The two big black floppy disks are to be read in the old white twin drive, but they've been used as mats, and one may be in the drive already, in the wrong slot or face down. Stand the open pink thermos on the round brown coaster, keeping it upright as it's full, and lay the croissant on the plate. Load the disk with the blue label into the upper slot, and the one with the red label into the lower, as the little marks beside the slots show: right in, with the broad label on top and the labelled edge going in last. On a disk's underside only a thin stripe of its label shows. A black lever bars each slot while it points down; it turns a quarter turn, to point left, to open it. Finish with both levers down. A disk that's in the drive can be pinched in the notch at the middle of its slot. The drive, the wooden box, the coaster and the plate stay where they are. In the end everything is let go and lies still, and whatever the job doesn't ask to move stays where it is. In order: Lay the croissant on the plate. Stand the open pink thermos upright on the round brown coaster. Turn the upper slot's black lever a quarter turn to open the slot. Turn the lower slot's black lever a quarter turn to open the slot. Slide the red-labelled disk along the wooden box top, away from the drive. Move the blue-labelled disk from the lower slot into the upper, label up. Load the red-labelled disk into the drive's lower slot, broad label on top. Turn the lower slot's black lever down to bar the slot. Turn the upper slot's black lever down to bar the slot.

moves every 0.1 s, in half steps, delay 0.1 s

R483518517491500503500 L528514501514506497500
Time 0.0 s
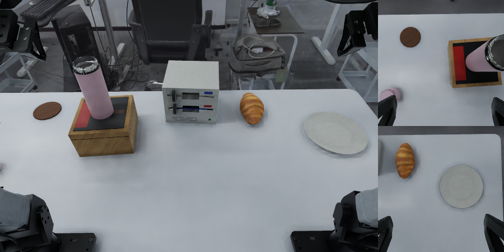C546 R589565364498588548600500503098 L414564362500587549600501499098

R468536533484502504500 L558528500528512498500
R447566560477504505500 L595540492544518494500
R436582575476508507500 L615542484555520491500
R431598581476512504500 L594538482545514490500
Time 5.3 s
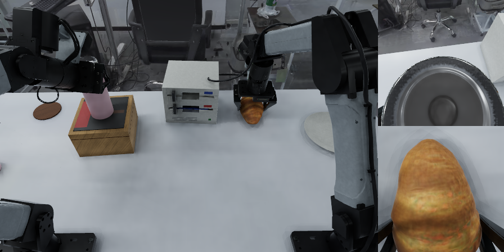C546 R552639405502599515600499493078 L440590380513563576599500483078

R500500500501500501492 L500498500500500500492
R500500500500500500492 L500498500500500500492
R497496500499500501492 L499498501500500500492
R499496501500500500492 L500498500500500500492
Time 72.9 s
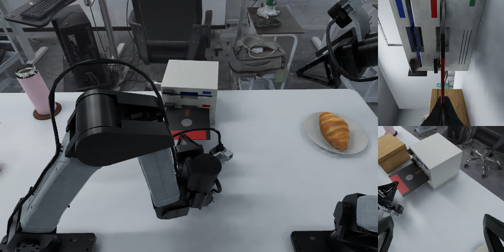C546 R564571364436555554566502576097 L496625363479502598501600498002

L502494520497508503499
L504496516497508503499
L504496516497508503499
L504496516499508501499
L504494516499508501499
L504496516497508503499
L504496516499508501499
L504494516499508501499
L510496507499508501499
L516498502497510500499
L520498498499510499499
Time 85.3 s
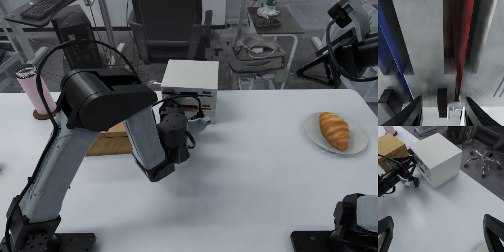C546 R564571364436555554566502576097 L485622392483501599497600499044

L500500500501500499460
L500500500500500500481
L499500501500498500492
L500500500500500500492
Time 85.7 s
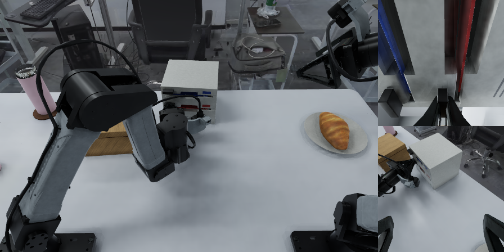C546 R564571364436555554566502576097 L485622392483501599498600499009

L500500500500500500492
L500502500499500482492
L500504500496500465492
L500504500494500431492
L501506499493500404492
L506508497494500373492
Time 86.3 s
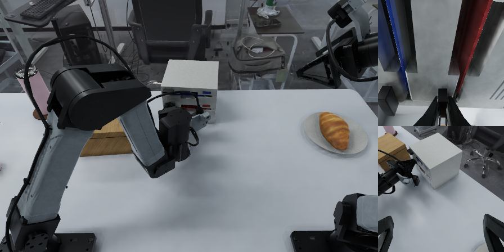C546 R564571364436555554566502576097 L485622392483510598519598494009

L506508497494500353492
L509506497496498340492
L510504496493498334492
L511502497494498347492
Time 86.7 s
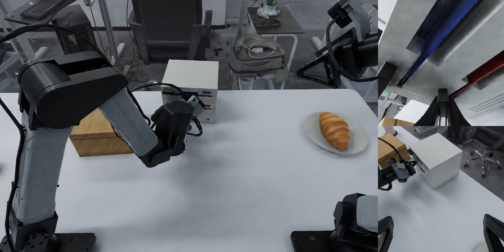C546 R564571364436555554566502576097 L486624392493523597576564490009

L510500496491498361492
L507498496492498394492
L504498496493498418492
L500496497495496446492
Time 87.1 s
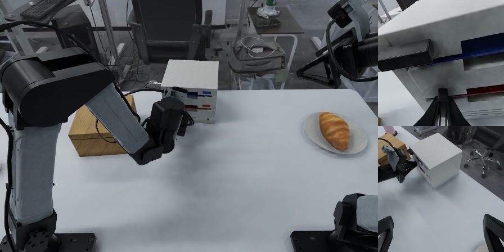C546 R564571364436555554566502576097 L488625392507528596598514489009

L499496496498498466492
L497496497499498479518
L497496497500498486518
L496496496500498489513
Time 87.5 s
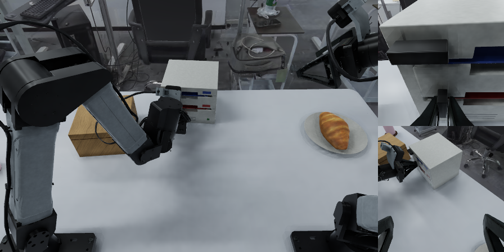C546 R564571364436555554566502576097 L489624392509527596599502490025

L494504497499500493500
L493508496
L493510496
L489508469498498507500
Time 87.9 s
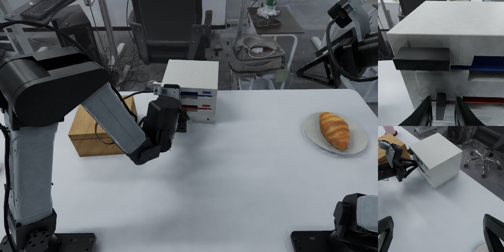C546 R564571364436555554566502576097 L489624391511527596599498490025

L488502442500498511500
L488478450515502538507
L495456469527506563507
L488444487536506595511
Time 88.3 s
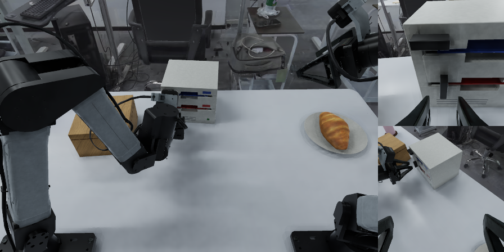C546 R564571364436555554566502576097 L488620385511521597599507488032

L485444490540508620508
L487454493537508637507
L490474496530506649500
L494498500520502653500
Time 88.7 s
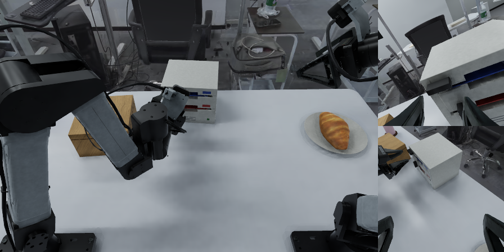C546 R564571364436555554566502576097 L486607384509501600582557492043

L497514503513500654500
L499520504509498639500
L498522507506498625500
L498522507504500596500
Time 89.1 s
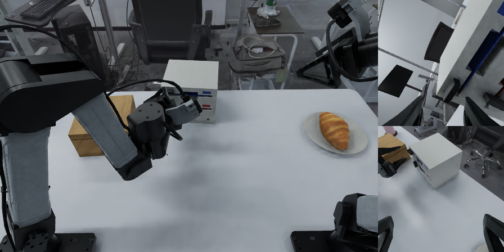C546 R564571364436555554566502576097 L486606385509499600530595498043

L501522507503500575500
L503522506500500550500
L504522504498500532500
L507524519497500520500
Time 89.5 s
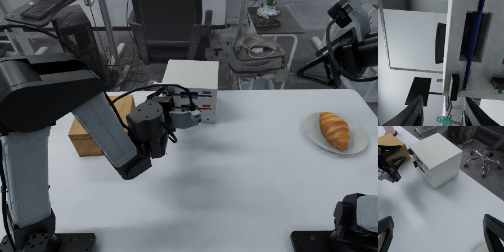C546 R564571364436555554566502576097 L485606385509499600504600500043

L506524533497500514500
L509524541497502511500
L513526543497502511500
L515526530496504510500
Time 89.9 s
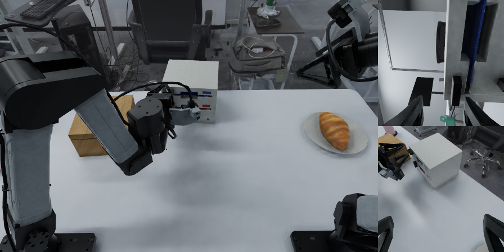C546 R564571364436555554566502576097 L485606390508499600503600501043

L515526519496504510500
L513526510496502510500
L511524509496502510500
L511524509496502510500
